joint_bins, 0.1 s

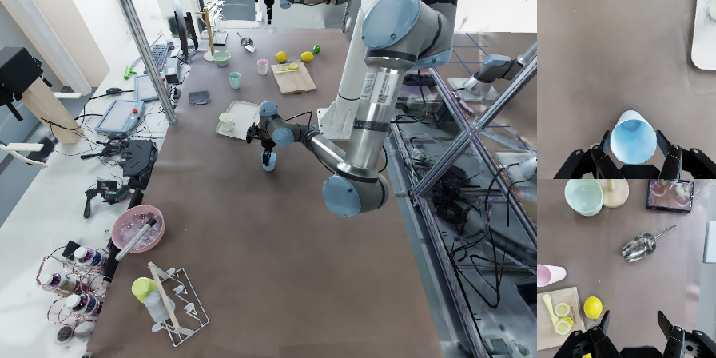R joints 88 -99 101 -91 131 -2, 428 -824 218, -2 -6 -100, 6 -100 6, 88. L joints -37 -104 -104 -102 -115 -52, 413 325 68, 0 0 -100, -18 -98 0, 87. Camera 400 1125 1028, 1 -58 -82, -100 -2 0

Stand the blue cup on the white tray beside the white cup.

128 128 128 128 128 128 255 128 128 128 128 128 128 243
